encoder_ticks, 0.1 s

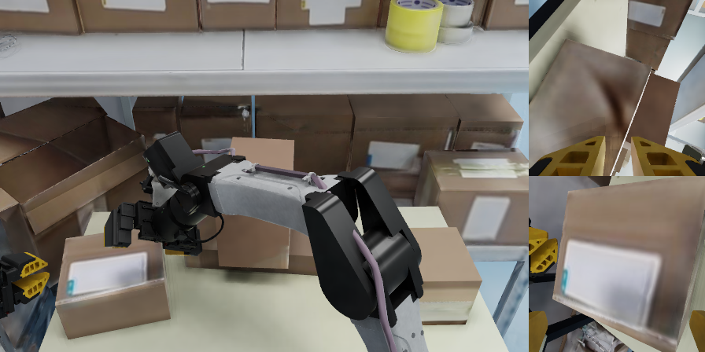R joints 46 119 99 -32 -15 33, 342 193 156, 21 62 -76, 38 -77 -52, 93. L joints 49 114 63 -35 73 -19, 338 383 92, 74 -60 -31, 39 1 92, 16. Camera -248 -24 740, 80 2 -60, 2 -100 0
2572,3396,3173,1679,1872,2427,93,2611,3349,2760,1654,2874,1837,16

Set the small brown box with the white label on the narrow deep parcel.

2547,3451,3199,1708,1835,2360,94,2604,3358,2724,1703,2864,1752,16
